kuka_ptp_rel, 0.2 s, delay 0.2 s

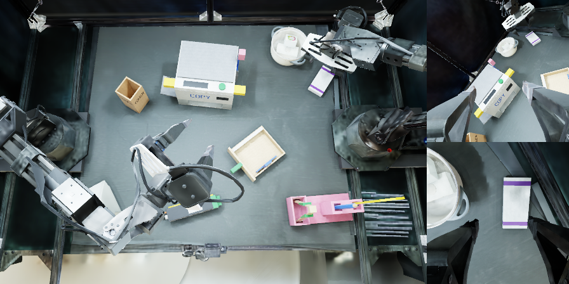R joints -44 -16 47 -21 57 89, 208 -334 98, 26 -17 -95, -52 -85 1, 59. L joints -37 14 -17 71 93 -56, -88 22 375, 77 -55 -33, -64 -59 -49, 58. Camera -236 -4 906, 25 0 -97, -1 -100 0

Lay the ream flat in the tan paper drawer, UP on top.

R: PTP_REL {A1 1.11, A2 0.26, A3 2.64, A4 -1.21, A5 -2.18, A6 3.48}
R: GRIP(60.0)
L: GRIP(58.6)
